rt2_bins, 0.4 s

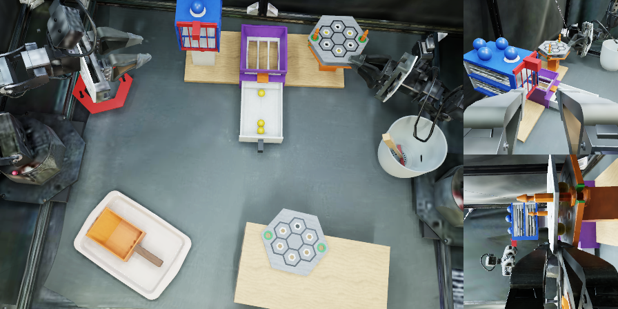R 257 -201 118, 44 90 0, 0 0 -100, 4. L 151 214 270, 49 -83 -27, -86 -51 0, 29. Camera -225 24 916, 29 2 -96, 10 -99 1

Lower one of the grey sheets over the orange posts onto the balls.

0 127 128 128 128 128 128 181 128 128 128 128 128 128 138
